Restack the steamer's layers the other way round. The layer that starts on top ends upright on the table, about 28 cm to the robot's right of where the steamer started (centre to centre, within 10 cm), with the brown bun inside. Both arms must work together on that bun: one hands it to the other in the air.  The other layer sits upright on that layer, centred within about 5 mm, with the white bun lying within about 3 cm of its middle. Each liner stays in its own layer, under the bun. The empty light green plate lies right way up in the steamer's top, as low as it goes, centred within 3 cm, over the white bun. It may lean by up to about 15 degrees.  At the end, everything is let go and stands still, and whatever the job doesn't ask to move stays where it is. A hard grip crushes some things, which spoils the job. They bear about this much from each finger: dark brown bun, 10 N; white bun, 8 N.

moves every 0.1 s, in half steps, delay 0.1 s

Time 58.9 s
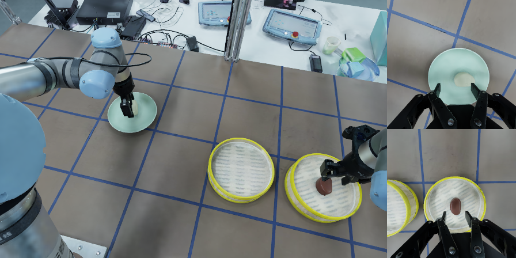C561 R611673299499600500597500477056 L443686376500600496488504599081

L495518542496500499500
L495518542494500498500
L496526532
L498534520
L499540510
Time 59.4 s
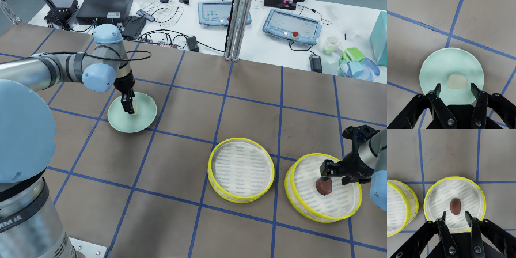C561 R611673299499600500597500477056 L442689382501600494488507599081

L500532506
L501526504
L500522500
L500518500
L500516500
